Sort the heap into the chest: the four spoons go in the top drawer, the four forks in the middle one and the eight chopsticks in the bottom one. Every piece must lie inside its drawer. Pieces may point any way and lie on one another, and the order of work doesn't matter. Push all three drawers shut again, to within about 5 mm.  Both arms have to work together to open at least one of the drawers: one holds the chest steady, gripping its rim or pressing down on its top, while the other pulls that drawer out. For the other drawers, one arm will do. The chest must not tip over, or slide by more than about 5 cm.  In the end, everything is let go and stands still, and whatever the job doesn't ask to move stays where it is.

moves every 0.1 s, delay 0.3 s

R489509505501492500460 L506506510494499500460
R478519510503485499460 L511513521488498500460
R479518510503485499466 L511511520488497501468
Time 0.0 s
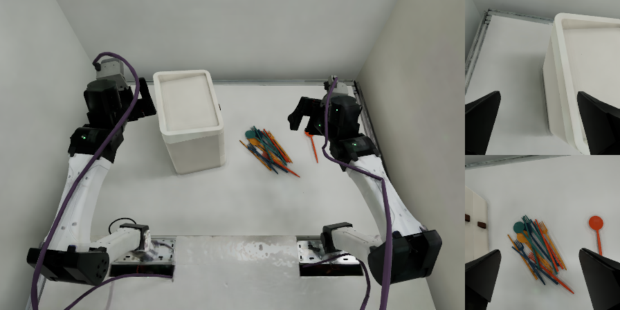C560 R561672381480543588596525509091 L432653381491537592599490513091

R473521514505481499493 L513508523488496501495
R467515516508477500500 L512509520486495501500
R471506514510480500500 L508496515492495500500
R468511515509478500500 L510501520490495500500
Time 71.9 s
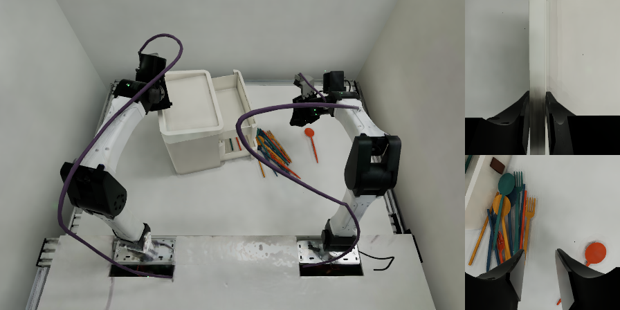C560 R563704403450573547579515560034 L443676398483571569597501524016

R529518489490522491500 L499507501
R529519489490522491500 L499507501
R530520488489522490500 L500507501
R527524489490519491500 L500507501
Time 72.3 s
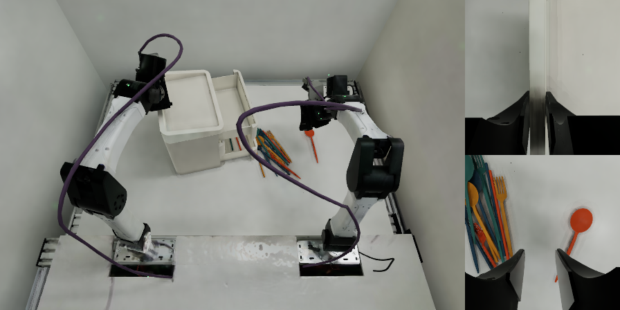C560 R573709400469582548591511539034 L443676398483571569597501524016

R522527492492516493500 L500507501
R516530493493513495500 L500507501
R508526497495508497500 L499507501
R502525503497504499500 L499507501
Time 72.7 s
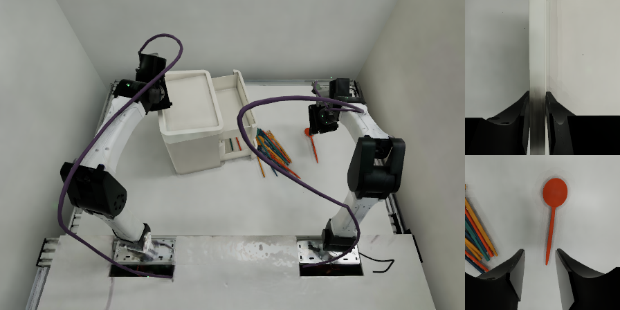C560 R583713396489588545598503518034 L443676398483571569597501524016

R497525506 L500507501
R495528507 L500507501
R495528506 L500507501
R494525507 L499507501
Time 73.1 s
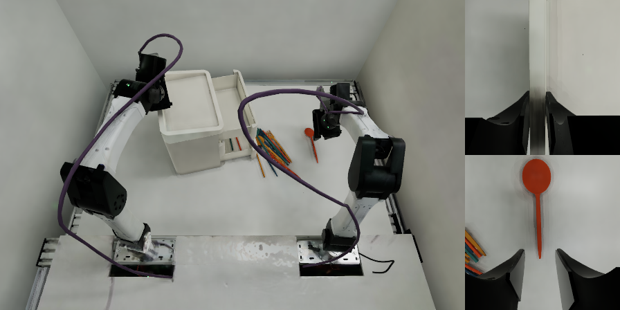C560 R588717393497591542600500508034 L443676398483571569597501524016

R494523508 L499507501
R494523509 L499507501
R494524508 L500507501
R494521507 L500507501
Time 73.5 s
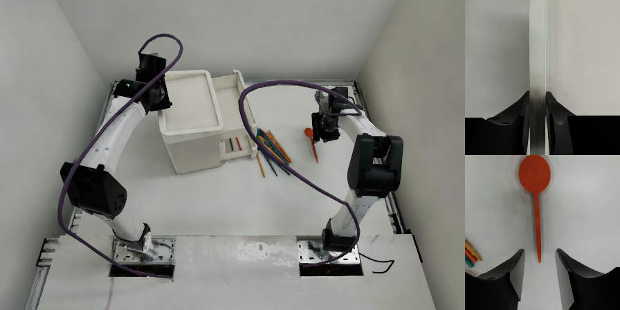C560 R588721392498591541600500507034 L443676398483571569597501524016

R494518506 L500507501
R494515507 L499507501
R494514507 L500507501
R494514506 L499507501
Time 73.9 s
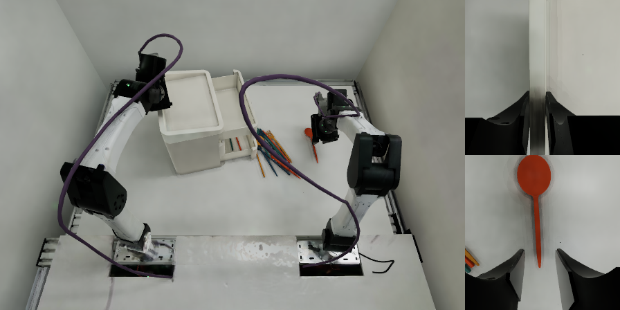C560 R588724393498591541600500507034 L443676398483571569597501524016

R494514505 L499507501
R494514505 L499507501
R494513504 L500507501
R494509504 L499507501
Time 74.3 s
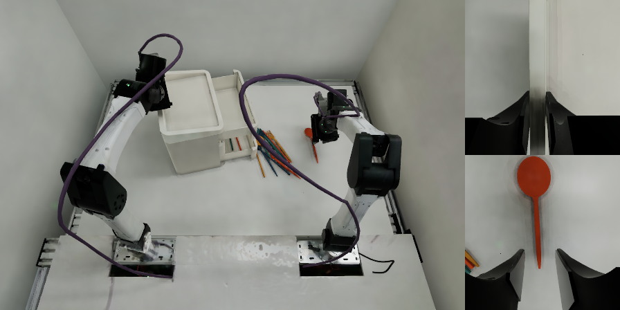C560 R588724393498591542600500507034 L443676398483571569597501524016

R494508504 L500507501
R494508503 L500507501
R494508503 L500507501
R494509503 L499507501
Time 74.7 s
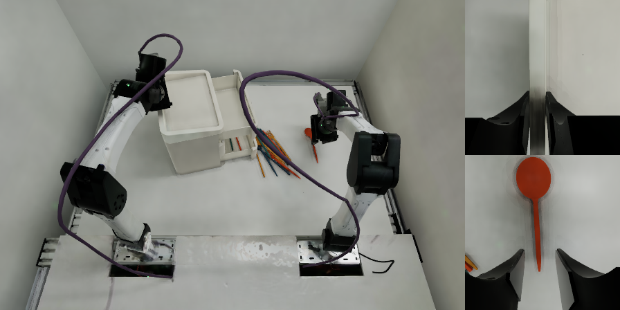C560 R588726393498591541600500507034 L443676398483571569597501524016

R494509503 L499507501
R494509503 L500507501
R494508503 L500507501
R494509503 L500507501
R494508502 L500507501
R495506502 L500507501
R495505502 L499507501
R495505502 L499507501
R495505502 L500507501
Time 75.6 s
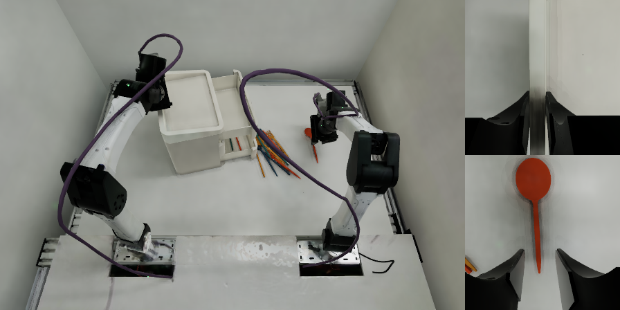C560 R588726394498591541600500507034 L443676398483571569597501524016

R495505502 L500507501
R495505502 L499507501
R496505502 L500507501
R497503502 L500507501
R497501501 L500507501
R497499501 L500507501
R497499501 L499507501
R496502500 L500507501
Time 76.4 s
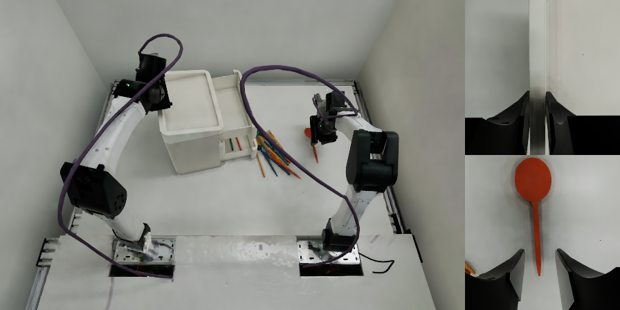C560 R588728394498591540600500507034 L443676398483571569597501524016

R495505500 L500507501
R494506500500498500500 L500507501
R493508500 L499507501
R493509500500497501500 L500507501
R494508500 L500507501
R495509500 L500507501
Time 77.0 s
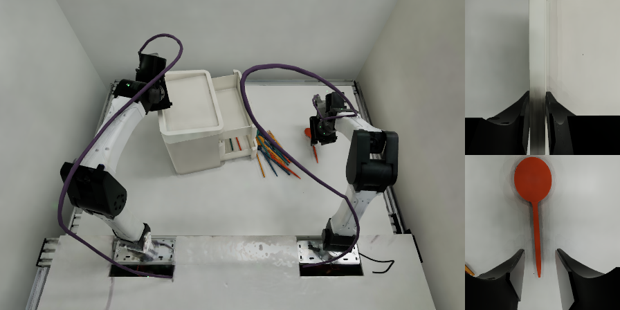C560 R588729394498591541600500507034 L443676398483571569597501524016

R495508501 L499507501
R495507501 L499507501
R495508501 L500507501
R495509501 L499507501
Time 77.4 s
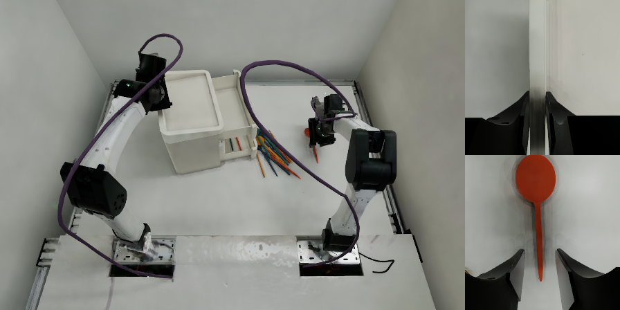C560 R587731394497592540600500507034 L443676398483571569597501524016

R495508501 L500507501
R495509501 L500507501
R495508501 L499507501
R495507501 L499507501
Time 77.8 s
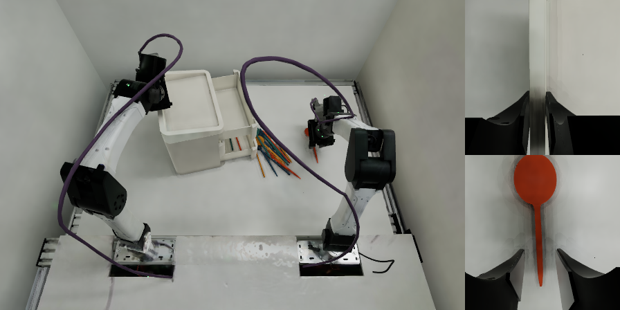C560 R588734394497591540600500507034 L443676398483571569597501524016

R495508501 L500507501
R495509501 L500507501
R495508501 L499507501
R500500500500500500500 L499507501
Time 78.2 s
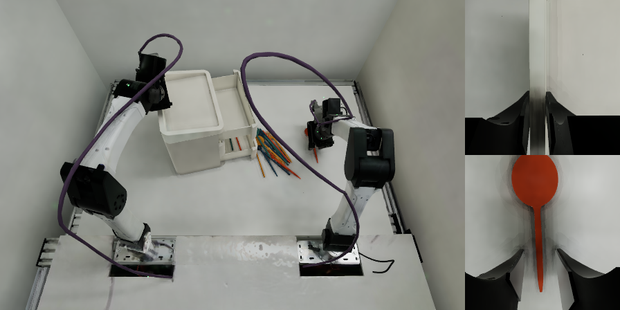C560 R588736393497592540600500507034 L443676398483571569597501524016

R500500500 L500507501
L500507501
L500507501
R500500499499500500466 L499507501
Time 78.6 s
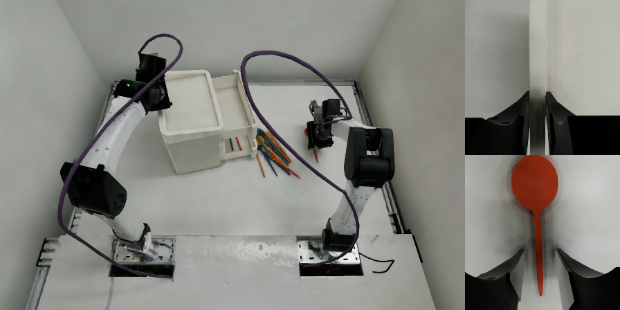C560 R588737394497591541600500507034 L443676398483571569597501524016

R500500499499500500466 L500507501
R500500499499500500478 L500507501
R500500499499500500494 L500507501
R499500499499500500494 L500507501
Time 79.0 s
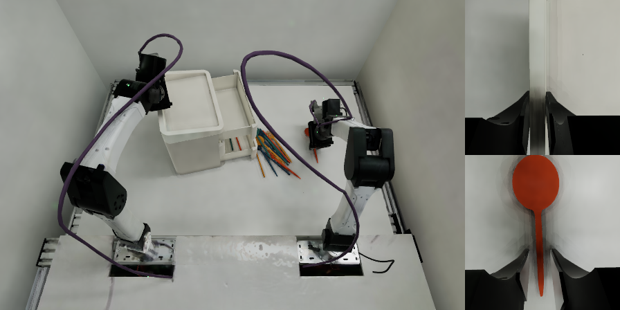C560 R587737394497591542600500507015 L443676398483571569597501524016

R499500499499500500494 L500507501
R500484499 L499507501
R500468499 L499507501
R499453499 L500507501
R499439501 L500507501
R500446502503500500494 L499507501
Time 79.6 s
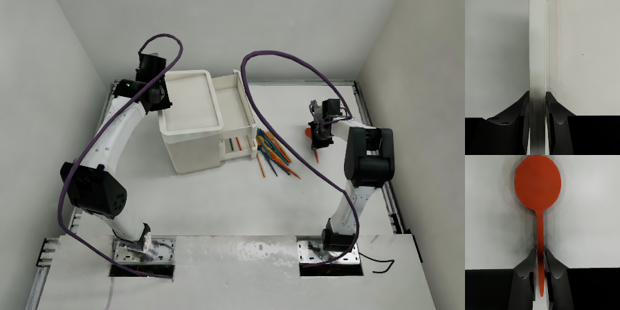C560 R588737394497591541600500507006 L443676398483571569597501524016

R500459500503500500494 L499507501
R500476497 L499507501
R499485496 L500507501
R499485499 L500507501
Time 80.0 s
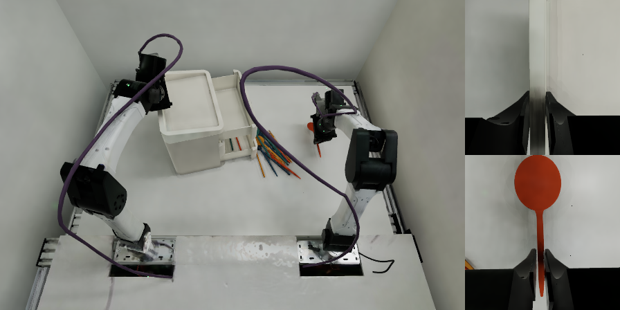C560 R587726395497592540600500507006 L443676398483571569597501524016

R499485501 L500507501
R499484502503499500494 L499507501
R500484503503500500495 L500507501
R500484503504500500494 L499507501
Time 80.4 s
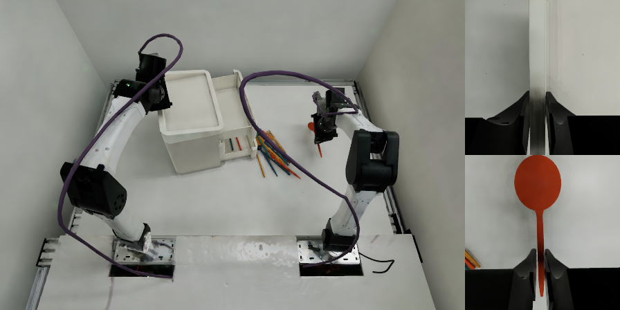C560 R587725394497592538600500507006 L443676398483571569597501524016

R499484503504499500495 L499507501
R499484503504499500494 L500507501
R499484503504499500494 L500507501
R500484503504500500494 L500507501
R500484503504500500495 L499507501
R499485503503499500495 L499507501
R499486503503499500495 L500507501
R499486503503499500495 L500507501
R500486503503500500495 L500507501
R500486503503500500495 L499507501
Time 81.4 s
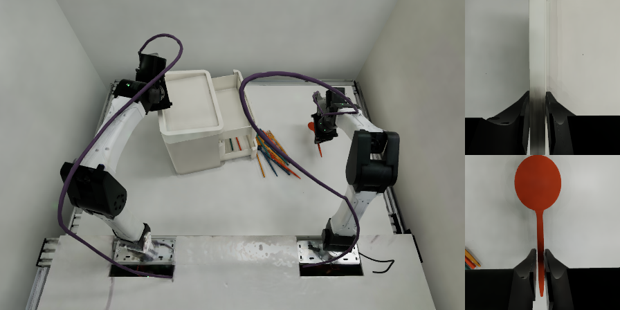C560 R587725393497592538600500507006 L443676398483571569597501524016

R499486503503499500495 L499507501
R499486503503499500495 L500507501
R499486503503499500495 L500507501
R500486503503500500495 L499507501
R499486504503500500495 L500507501
R499486504503499500495 L500507501
R499488504503499500495 L499507501
R500488504503500500495 L499507501
R500489504503500500495 L500507501
R500489504503500500495 L500507501
R483475509504499504495 L500507501
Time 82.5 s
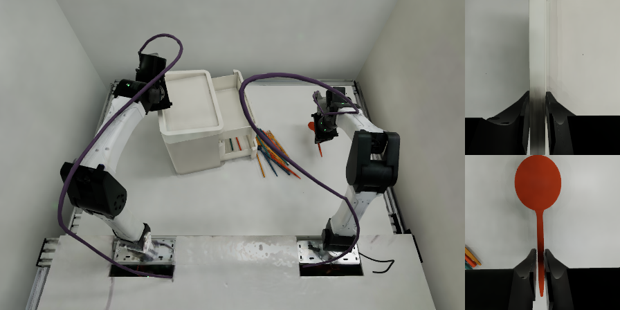C560 R587724393497592538600500507006 L443676398483571569597501524016

R466460514505498509495 L499507501
R451447519506497513495 L500507501
R439443519507497516495 L500507501
R437446514504497517495 L500507501
R438450509502498518495 L499507501
R440450509501498518495 L499507501
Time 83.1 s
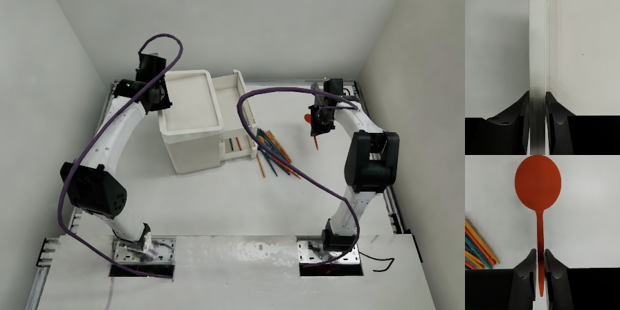C560 R580715399491590543599505509006 L443676398483571569597501524016

R440454510500498518495 L499507501
R439460510499497518495 L500507501
R439466510497497518495 L500507501
R439468509496497518495 L499507501
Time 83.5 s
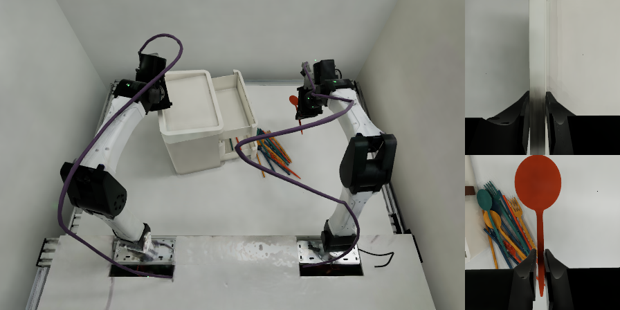C560 R563697405477584550597519513006 L443676398483571569597501524016

R439466510497497518495 L499507501
R438466508497497517495 L500507501
R436467506497497516495 L500507501
R439479500496498513495 L500507501
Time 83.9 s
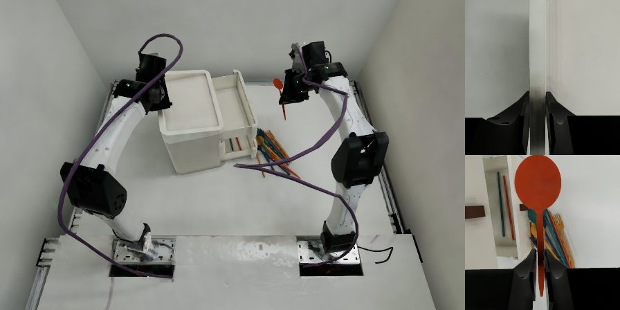C560 R546683410463577552593533518006 L443676398483571569597501524016

R442491495495498510495 L500507501
R450501491494499507495 L500507501
R452505491495500505495 L500507501
R453508492497501503495 L499507501
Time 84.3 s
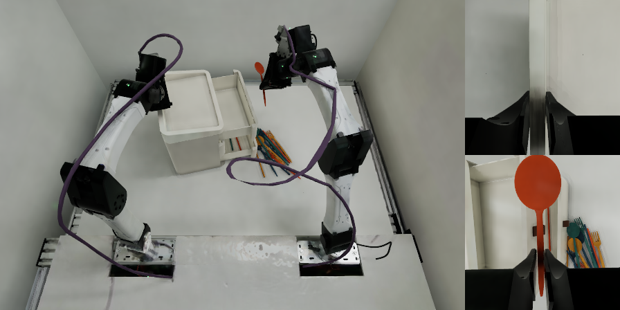C560 R528670414451569553587544522006 L443676398483571569597501524016

R457509493 L500507501
R459517496 L500507501
R462526500 L499507501
R471528505501503500495 L499507501
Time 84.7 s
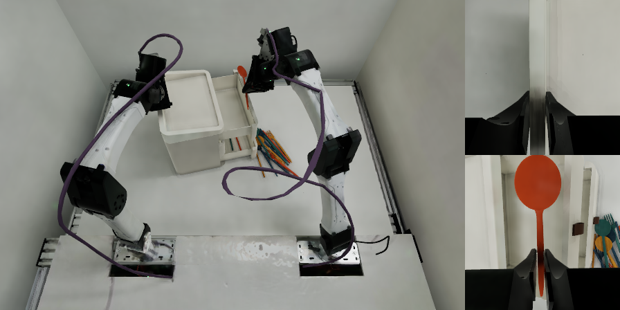C560 R513670409447569549584549522006 L443676398483571569597501524016

R478528505502503500495 L500507501
R482516507505503502495 L500507501
R485514508506503503495 L500507501
R487506505506502503495 L499507501
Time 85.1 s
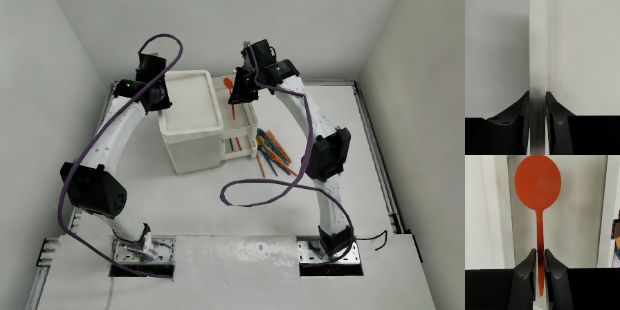C560 R503680405448573545585549520006 L443676398483571569597501524016

R489496505508501504495 L499507501
R490489505509501505495 L499507501
R492488505509501504495 L500507501
R493489504508501504495 L500507501
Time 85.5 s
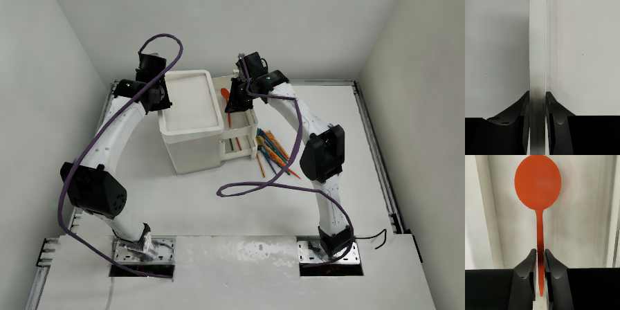C560 R500691405450575543586548517006 L443676398483571569597501524016

R493491504507501503495 L499507501
R493494503506501503495 L499507501
R494494502506500503495 L500507501
R494491502506500503495 L500507501
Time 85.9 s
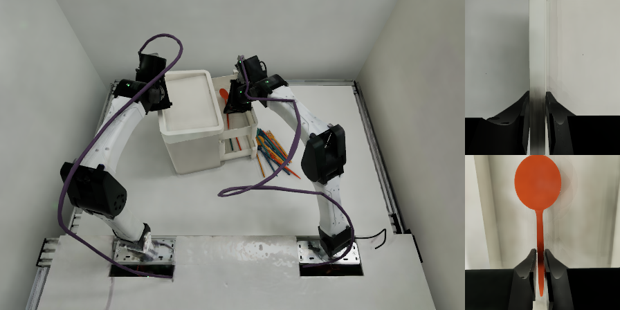C560 R499693406449573546585549518006 L443676398483571569597501524016

R495488502506500503514 L500507501
R496485502505500502511 L499507501
R496485502505501502509 L500507501
R497486501505501502500 L500507501
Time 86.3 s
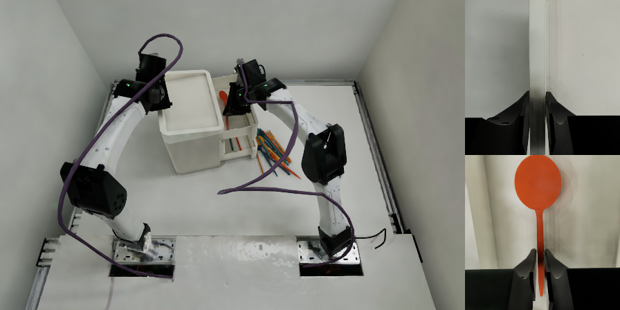C560 R498695406449573546585549518006 L443676398483571569597501524016

R497486501505500502500 L500507501
R496485501505500502500 L500507501
R496486501505500502500 L499507501
R496486501505500502500 L499507501
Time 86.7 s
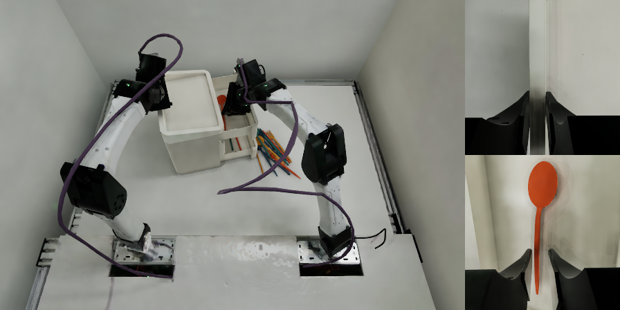C560 R498695406449572546585549518017 L443676398483571569597501524016

R496486501505500502500 L499507501
R496485501505500502500 L500507501
R496486501505500502500 L500507501
R497487501504500502500 L499507501
R498489501503500501500 L499507501
R498491500503500501500 L499507501
R498491500503501501500 L499507501
R498492500 L500507501
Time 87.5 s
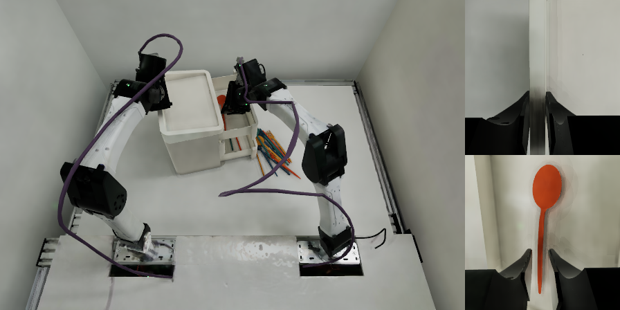C560 R498694406448571548585549519017 L443676398483571569597501524016

R498492500 L500507501
R498492500 L499507501
R498492500 L500507501
R498492500 L500507501
R498492500 L499507501
